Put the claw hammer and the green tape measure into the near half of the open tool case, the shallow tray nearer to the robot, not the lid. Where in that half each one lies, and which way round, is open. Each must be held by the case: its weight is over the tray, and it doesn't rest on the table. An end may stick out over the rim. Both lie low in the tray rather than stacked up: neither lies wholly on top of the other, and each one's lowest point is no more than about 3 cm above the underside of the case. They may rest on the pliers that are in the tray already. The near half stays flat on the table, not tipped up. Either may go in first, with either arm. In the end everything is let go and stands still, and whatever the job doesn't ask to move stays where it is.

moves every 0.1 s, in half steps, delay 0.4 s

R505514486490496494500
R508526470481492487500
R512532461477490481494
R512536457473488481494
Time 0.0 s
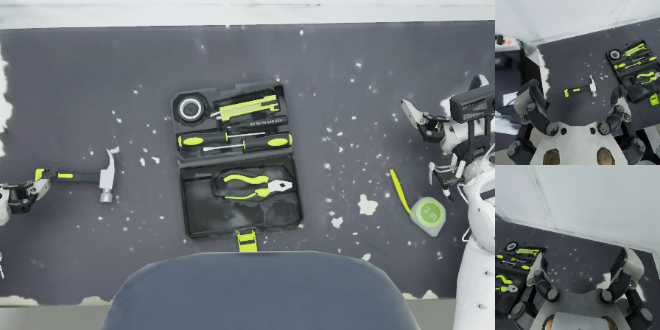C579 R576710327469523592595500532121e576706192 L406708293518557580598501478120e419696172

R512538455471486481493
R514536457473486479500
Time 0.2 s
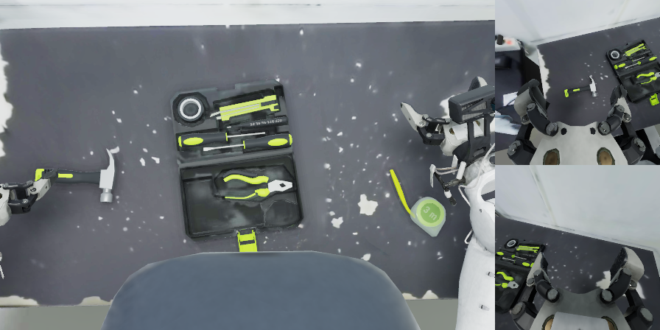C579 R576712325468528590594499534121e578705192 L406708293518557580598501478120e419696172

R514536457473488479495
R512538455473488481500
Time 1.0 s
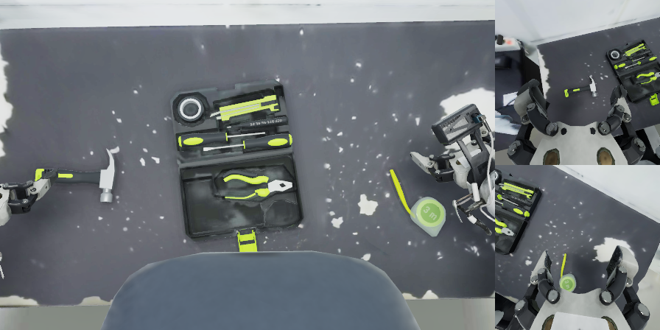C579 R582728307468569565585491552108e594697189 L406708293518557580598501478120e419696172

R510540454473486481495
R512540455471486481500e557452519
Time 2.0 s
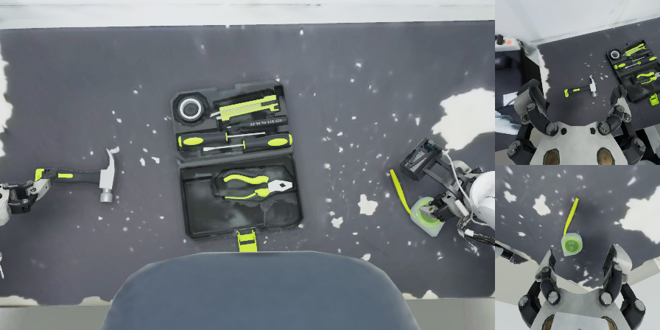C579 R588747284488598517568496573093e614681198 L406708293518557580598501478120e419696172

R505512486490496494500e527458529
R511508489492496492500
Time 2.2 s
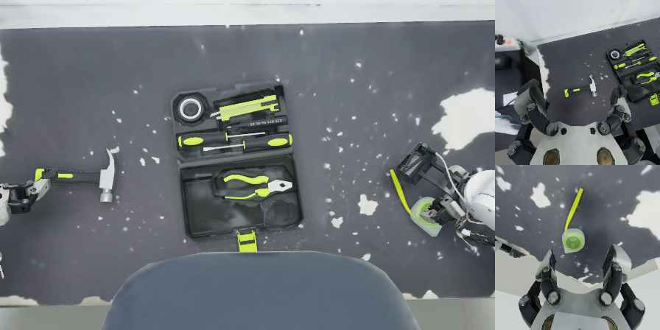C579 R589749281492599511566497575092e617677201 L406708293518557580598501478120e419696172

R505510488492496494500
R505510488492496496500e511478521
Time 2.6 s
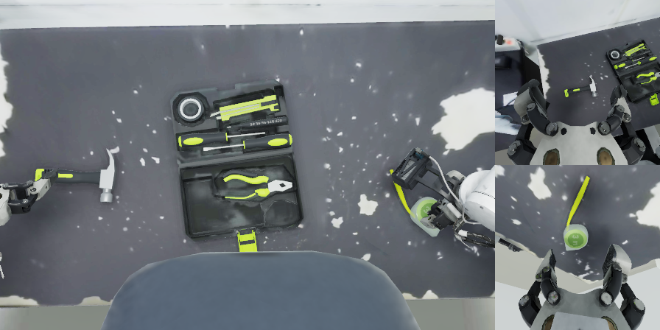C579 R590752279496600505564498577092e621672205 L406708293518557580598501478120e419696172

hold
hold
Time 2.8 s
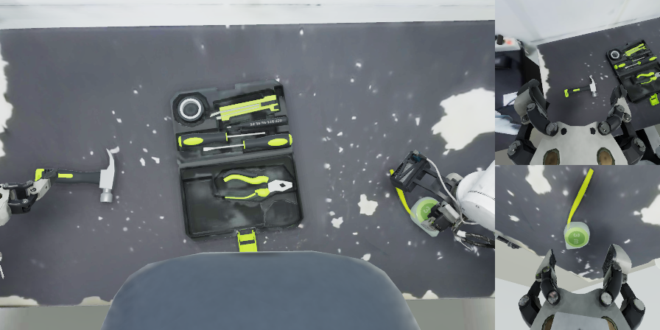C579 R590753277498600502563500577092e621671207 L406708293518557580598501478120e419696172

hold
hold
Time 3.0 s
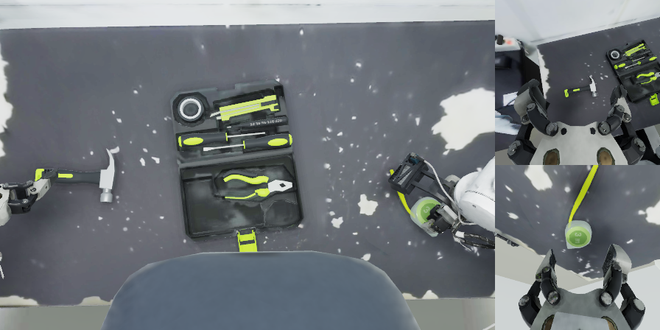C579 R590753276499600501562500578092e622668208 L406708293518557580598501478120e419696172

R500518498
R500534496
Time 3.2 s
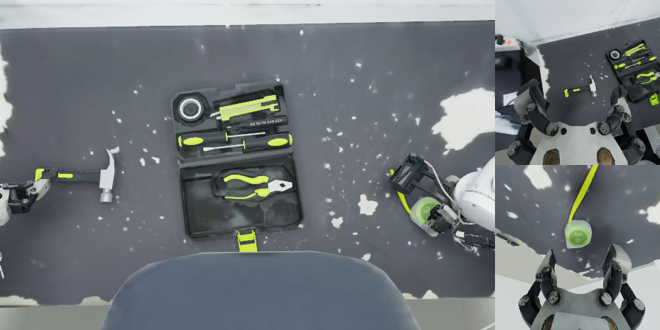C579 R590753276499600500562500578092e623668209 L406708293518557580598501478120e419696172

R496548494
R496552496498502500500e490518507
R496546496e493512512
R500534500
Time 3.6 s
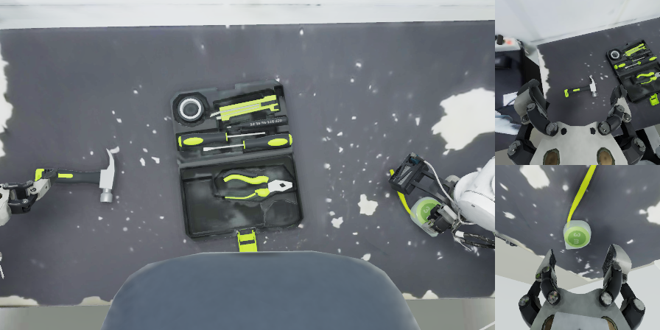C579 R591756276500600500562500578092e622669209 L406708293518557580598501478120e419696172

R498518502500500500460
R496506500500500500460
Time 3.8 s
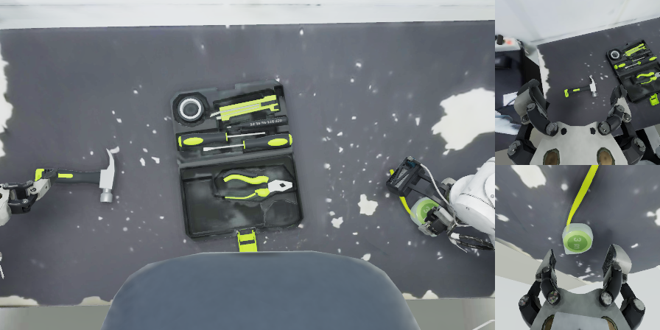C579 R590762276500600500563500578092e621672209 L406708293518557580598501478120e419696172

R498500500502500500460
R498500500500500500460
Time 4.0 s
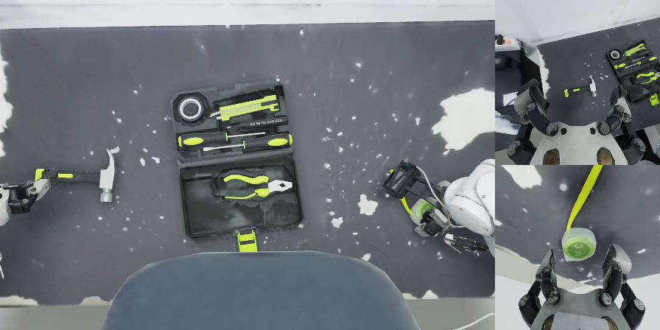C579 R591765276500600500563500578092e620673210 L406708293518557580598501478120e419696172

R498500500500500500460
R498500500500500500460
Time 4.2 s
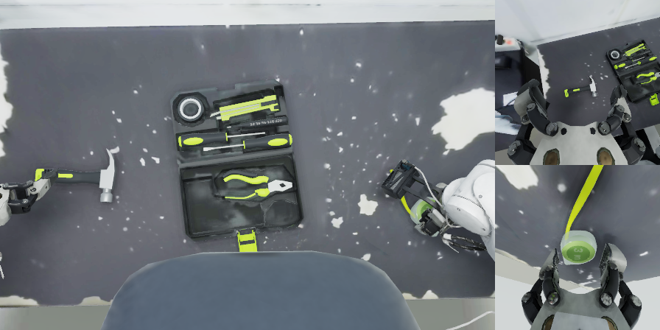C579 R591766276500600499563500578070e620674210 L406708293518557580598501478120e419696172

R498482500
R498462500
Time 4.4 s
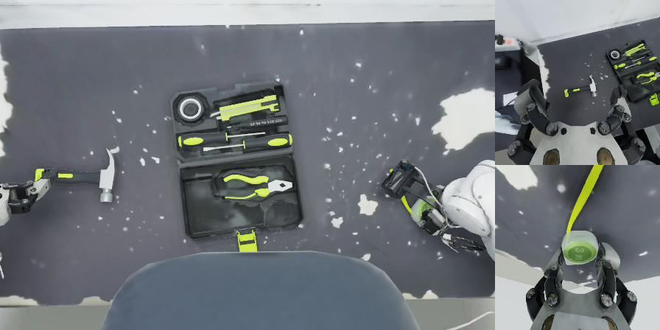C579 R591766276500600500563500578061e620674210 L406708293518557580598501478120e419696172

R504440502
R504428502
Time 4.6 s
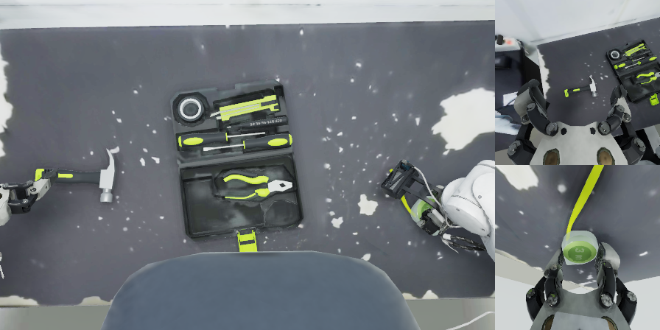C579 R591766276500600500563500578061e620674210 L406708293518557580598501478120e419696172

R504454502e520454509
R504484500e510474506
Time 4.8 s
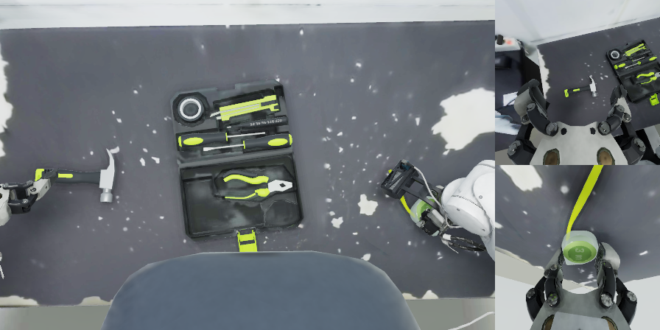C579 R590764276500600500563500578061e621672210 L406708293518557580598501478120e419696172

hold
hold
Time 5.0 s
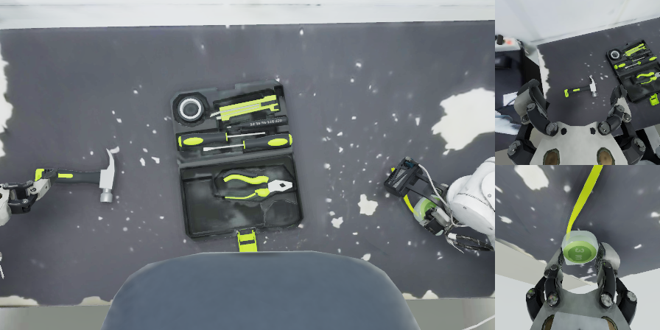C579 R590758276500600499563501577061e622668210 L406708293518557580598501478120e419696172

hold
hold
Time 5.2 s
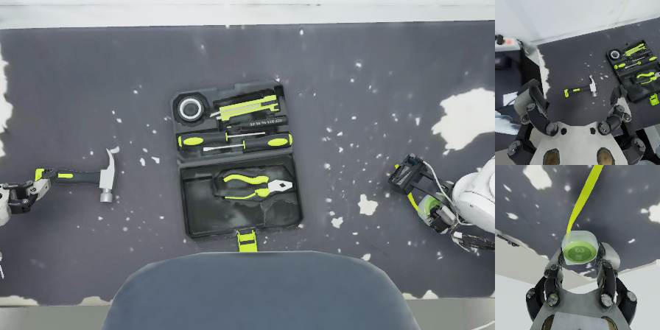C579 R590754276500600500563500578061e624664211 L406708293518557580598501478120e419696172

R480498501500494500490 L502512500496510506495
R460496502500488500490 L506526500489520513495
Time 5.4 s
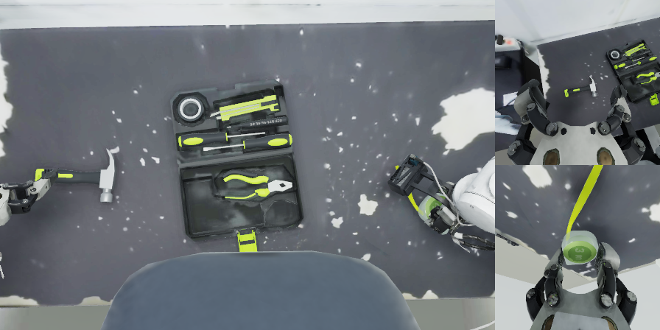C579 R590754276500600500563500578061e624664211 L406708293518557580598501478120e418696172

R438496503500482502490 L506534502487526517490
R432494505500480502490e485528521 L508536504487530517493
R428494504502478502490e485526527 L508538504485530519490
R430494506502478500490 L508536504485530519493
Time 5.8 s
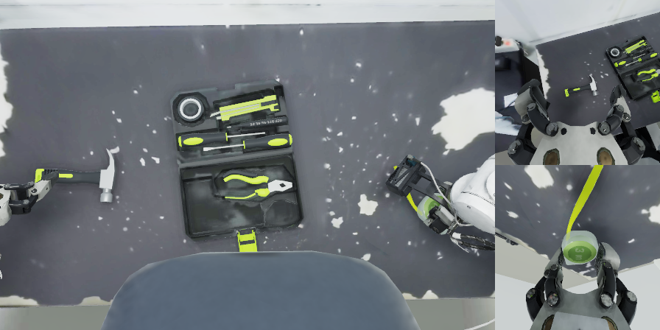C579 R588754276501600500561500579061e624665211 L406710293520560578596503473118e416695172

R426496504500478502490 L508536504485530519490
R424496504500478502490e476530535 L506538502485528519493e430468529
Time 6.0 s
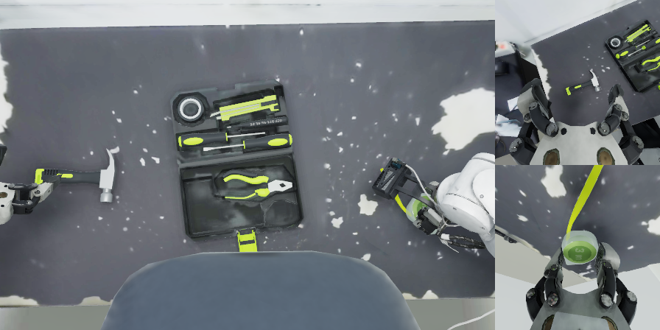C579 R582753276501600499556500583061e622669213 L407713293523565573593508463112e411694174

R426496504502478502490e478522541 L508536502485530519490e426462530
R428496506502478500490 L506540500485530519493
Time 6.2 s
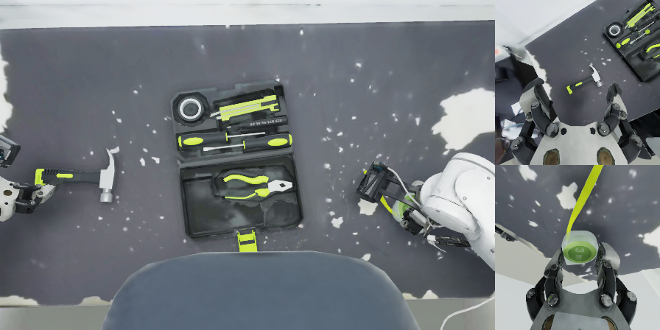C579 R576753276501600500549500587061e620672215 L408717293526570566587512453106e405693177

R426498506500478500490 L506538502485530519490
R424498504500478502490 L506538504485530519493e440458547
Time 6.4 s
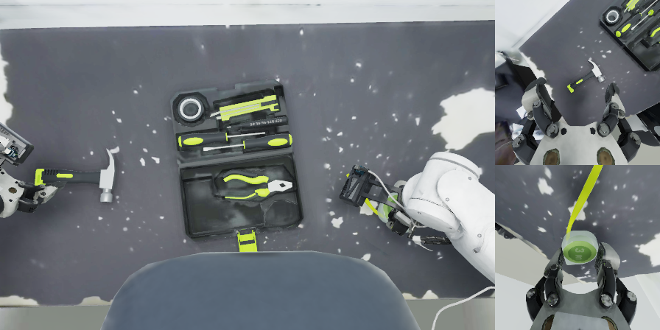C579 R568753276500600499542501591061e617676218 L408721294528575560581515443101e399691180

R430500506502478500490 L506536504485530519490e435450551
R430500506502478500490 L504538500485530521493
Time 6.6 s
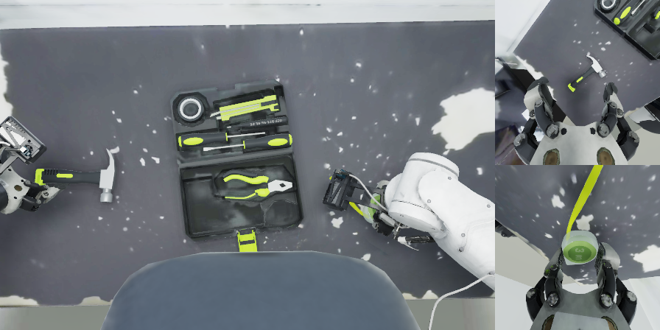C579 R561752276500600500535500594061e615678222 L409725294528580552573517434095e393688183

R430502506500478500490e469498567 L508538502485530519490
R430504506500478500490e463498566 L506536504485530519493e469466563
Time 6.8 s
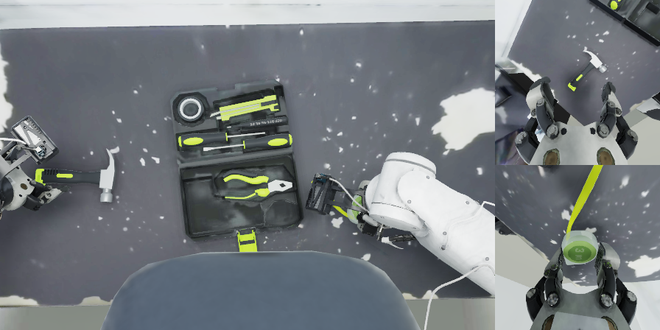C579 R553752276500600499528501596061e612681226 L410729294528585545564518426089e388685188

R429506508502478498490 L506534506487530519490e469464565
R430506506502478500490 L500534504487530521493
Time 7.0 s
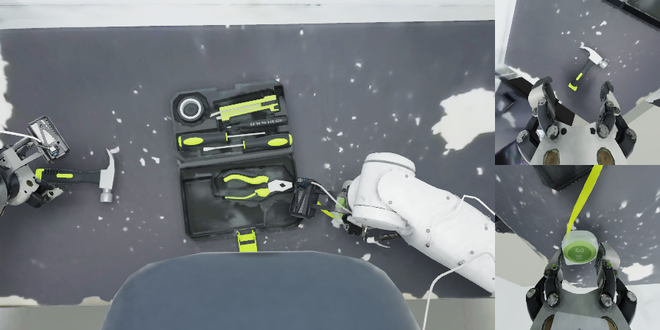C579 R544753276499600500519500598061e609681234 L411733294526590535552518416082e382680194

R430510504500478500490 L506536504485530519490
R436510505500480500490e453498550 L508532506487526517493e501494558
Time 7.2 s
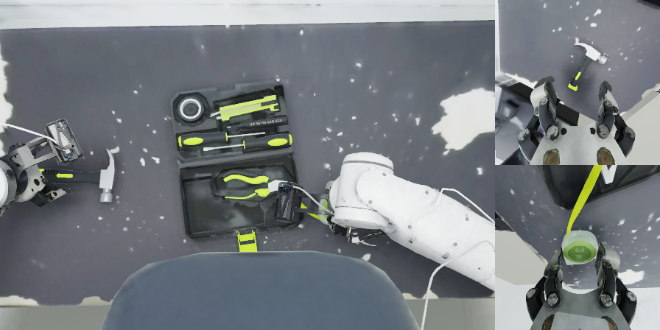C579 R539753276499600499513501599061e606681238 L412737294524593529544516412077e380678198

R460506504502486498490e470488543 L508520506492516510500e492480542
R470506506502490498490 L500516504494514510493
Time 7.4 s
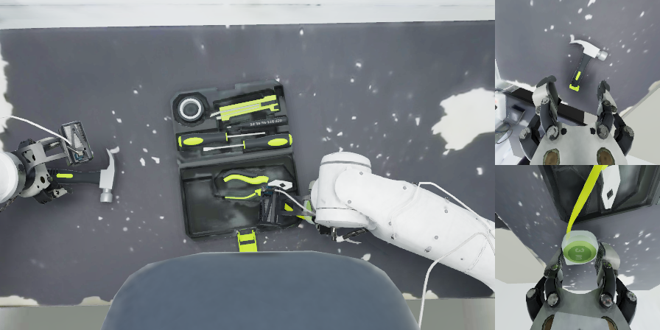C579 R532754277500600500505500600061e602682243 L412740294520596522533515407072e377675205

R468508504500490500490 L500516504494516510494
R466508502500490500490 L504516502494514508500e492472540
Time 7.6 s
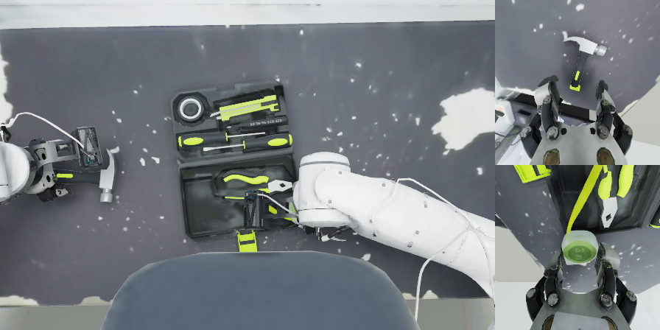C579 R525755277499600499498501600061e597683248 L412744294515598515522511403066e378676210

R472506503502492500490e478478537 L498512504496512510500
R480504503500494500490e484468539 L496508504496508508500
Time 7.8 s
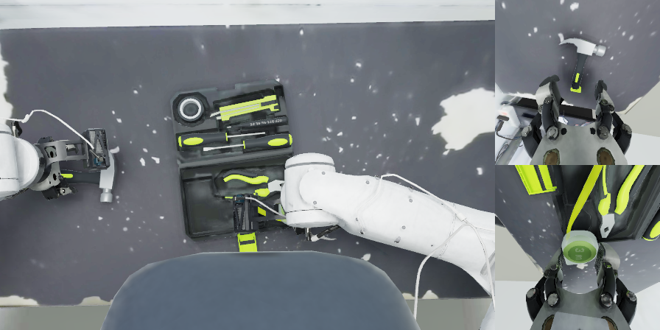C579 R521756277500600500494500600061e594682251 L413746294512599511516509402063e377674214

R496500508 L502510502496508506493e497480528
R500500506 L500512502496510506493
